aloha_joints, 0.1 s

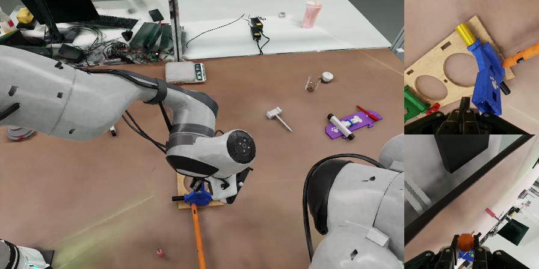R joints 97 46 39 -112 -81 83 27, -177 -21 59, 81 40 -42, 0 72 69, 22. L joints -61 26 -19 -108 36 116 24, 205 -23 126, 34 24 -91, -80 58 -15, 1. Camera -202 3 857, 62 -6 -79, -10 -99 0
[-1.073, 0.446, -0.338, -1.893, 0.632, 2.032, 0.414, 0.01, 1.696, 0.809, 0.685, -1.957, -1.414, 1.444, 0.469, 0.25]

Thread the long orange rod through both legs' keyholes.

[-1.074, 0.446, -0.337, -1.893, 0.631, 2.032, 0.404, 0.00, 1.721, 0.806, 0.667, -1.935, -1.383, 1.417, 0.434, 0.00]
